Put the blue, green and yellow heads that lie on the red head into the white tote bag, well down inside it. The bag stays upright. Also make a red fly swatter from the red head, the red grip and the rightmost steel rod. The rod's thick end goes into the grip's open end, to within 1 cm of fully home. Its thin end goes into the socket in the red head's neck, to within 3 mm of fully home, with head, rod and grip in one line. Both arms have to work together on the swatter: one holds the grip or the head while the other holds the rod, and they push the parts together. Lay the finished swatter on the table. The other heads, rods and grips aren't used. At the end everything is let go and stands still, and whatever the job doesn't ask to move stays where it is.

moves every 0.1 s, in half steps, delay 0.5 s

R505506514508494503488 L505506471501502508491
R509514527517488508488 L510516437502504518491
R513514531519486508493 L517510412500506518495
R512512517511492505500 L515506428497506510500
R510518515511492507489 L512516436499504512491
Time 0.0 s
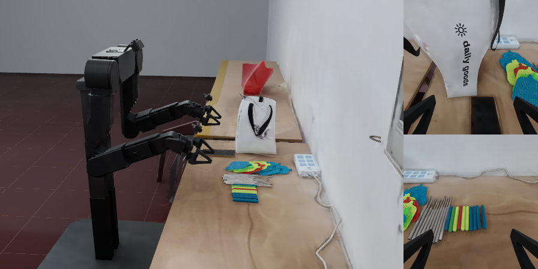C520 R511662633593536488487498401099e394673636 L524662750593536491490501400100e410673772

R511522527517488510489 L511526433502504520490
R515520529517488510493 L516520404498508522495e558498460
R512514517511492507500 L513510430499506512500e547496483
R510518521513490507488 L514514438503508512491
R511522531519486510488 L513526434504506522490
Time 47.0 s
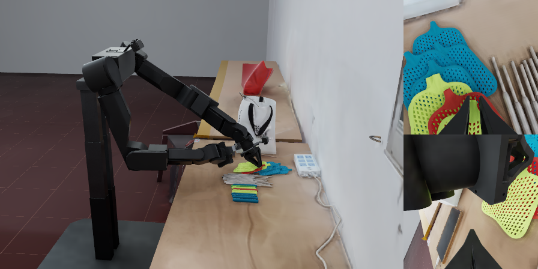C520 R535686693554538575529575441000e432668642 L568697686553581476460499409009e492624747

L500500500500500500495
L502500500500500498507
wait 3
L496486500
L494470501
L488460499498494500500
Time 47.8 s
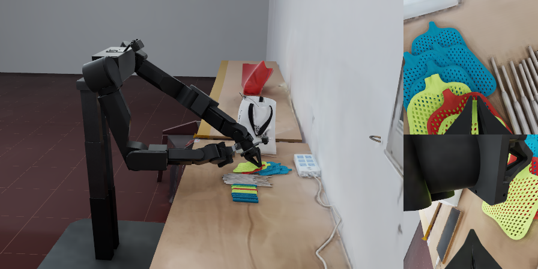C520 R535686693554538575529575441000e432668642 L567696686553581475459499409006e492624747

L486458505498486498500
L476460502498480496500
L470464505498472498500
L464472502498476502500
L466472500498482504500
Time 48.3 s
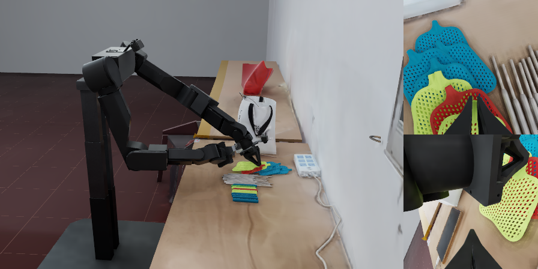C520 R535686693554538575529575441000e432668642 L566694688553582479463500407006e492624749

L476466498499488506500
L484462500499494510500
L492458503499498512500
L502448504499500510500
L496452504501500512500
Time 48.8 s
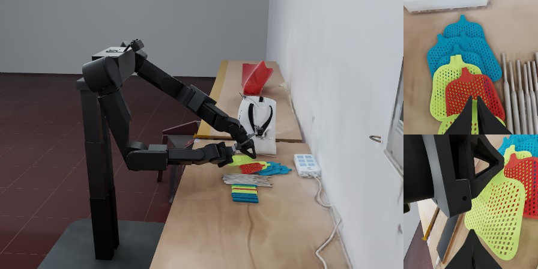C520 R535686693554538575529575441000e432668642 L560687691555583493487501401006e492625752

L490456501501502514500
L486456497501504514500
L488460503501502514500
L484466506501500514500e509478511
L500500500500500500496
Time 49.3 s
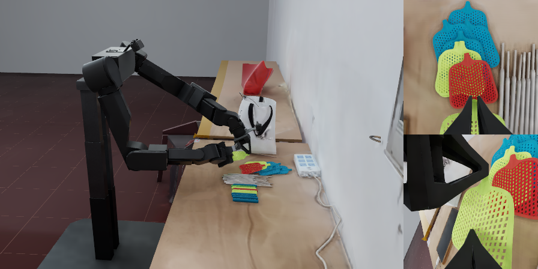C520 R535686693555537575529575441000e432668642 L555681692543590496491500400006e494621753

L500500500500500500500
L490504503501498508500
L500496504
L504496502
L502496500500500498507
